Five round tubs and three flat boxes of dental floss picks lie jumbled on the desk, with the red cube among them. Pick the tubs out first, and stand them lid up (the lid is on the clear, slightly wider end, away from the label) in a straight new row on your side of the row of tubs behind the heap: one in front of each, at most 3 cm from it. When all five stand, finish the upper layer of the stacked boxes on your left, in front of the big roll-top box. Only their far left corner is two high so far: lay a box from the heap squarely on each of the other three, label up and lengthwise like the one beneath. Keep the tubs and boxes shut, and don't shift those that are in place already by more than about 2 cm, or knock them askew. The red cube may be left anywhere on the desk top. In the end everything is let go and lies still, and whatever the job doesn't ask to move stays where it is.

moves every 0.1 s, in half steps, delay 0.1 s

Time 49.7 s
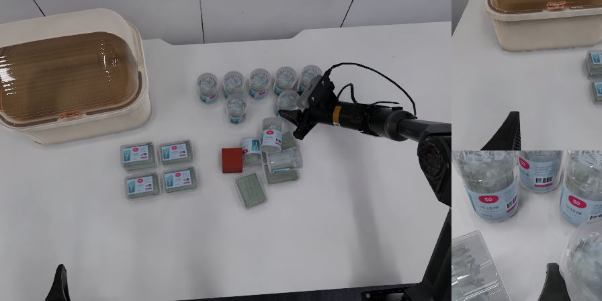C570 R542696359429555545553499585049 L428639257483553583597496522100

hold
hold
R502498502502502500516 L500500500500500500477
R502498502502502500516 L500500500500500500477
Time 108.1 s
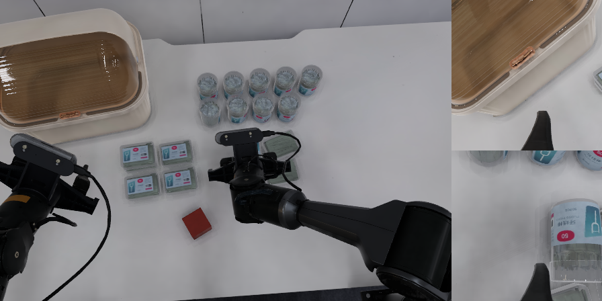C570 R518685317505581558599487510064 L434648303495568573591533476065

R504512496
R504510498
R502506498
hold
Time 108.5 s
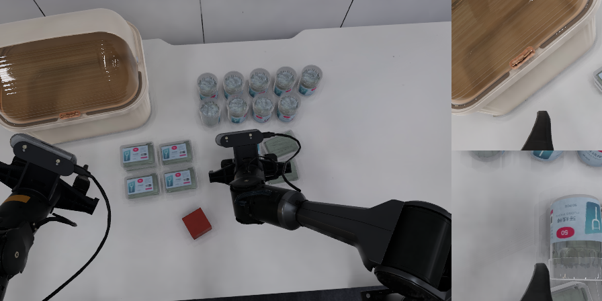C570 R518686317505581558598486511064 L434648303495568573591533476065

hold
hold
R503524516500502500500
R504542528500504500500
R505550535
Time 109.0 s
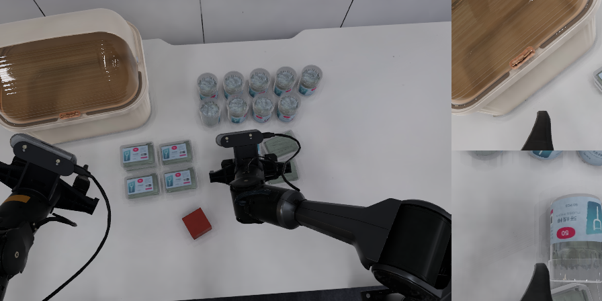C570 R519689318506581558598486510064 L434648303495568573591533476065

R500532526
R494522522
R492518519
R492518519
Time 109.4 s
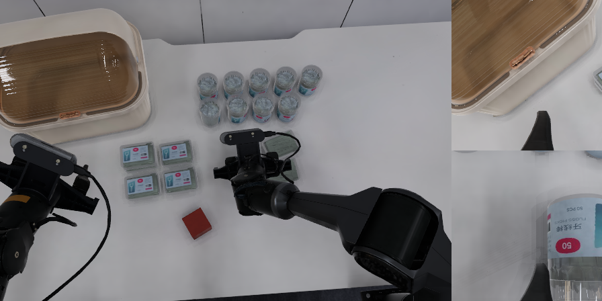C570 R521696321508582557598485509064 L434648303495568573591533476065

R492516517
R494512518
R493510515
R493510513
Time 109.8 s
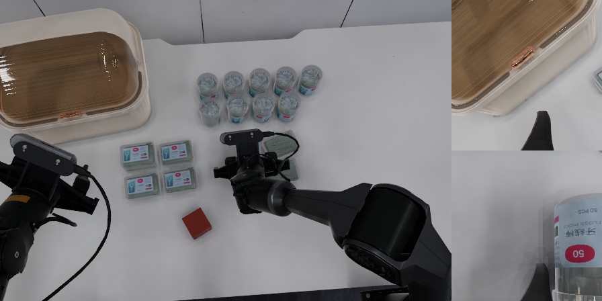C570 R521700323507582557598485510064 L434648303495568573591533476065

R493508513
R493508513
R493502511
R493496509
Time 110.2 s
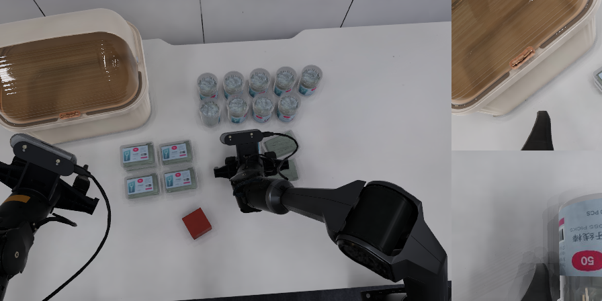C570 R521703324507582557598485510064 L434648303495568573591533476065

R493494507
R493492507
R493492507
R493492507
R495494506
R496496504
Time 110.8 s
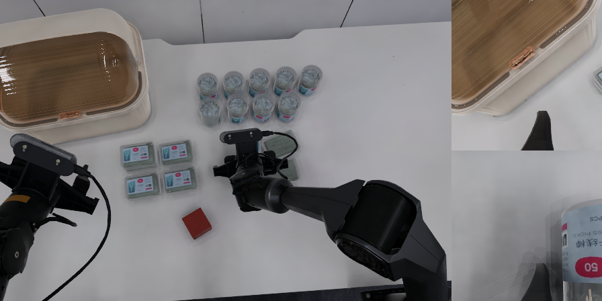C570 R520703325506582557599486509064 L434648303495568573591533476065

hold
hold
hold
hold
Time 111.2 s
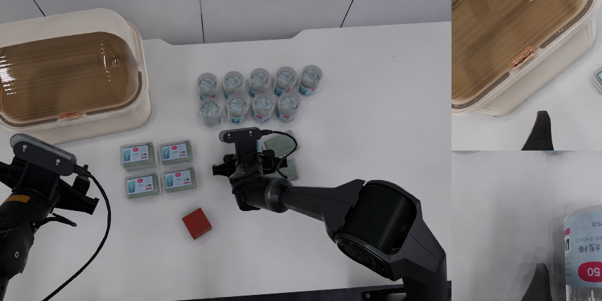C570 R520702325506581558599486509064 L434648303495568573591533476065

R502500498500502498495
R502500500500502498495
R502500500500502500490
R504502498500502500490
R504502498500502498490
